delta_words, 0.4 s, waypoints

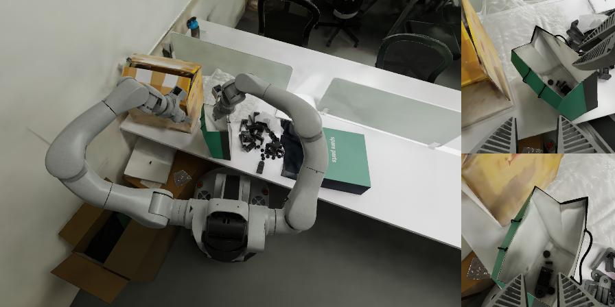R -42 1014 727, -19 93 32, 86 0 51, 35. L -191 928 662, 21 89 41, 82 6 -57, 45. Camera 1317, 2 89 46, 100 -2 0

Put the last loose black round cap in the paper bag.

done
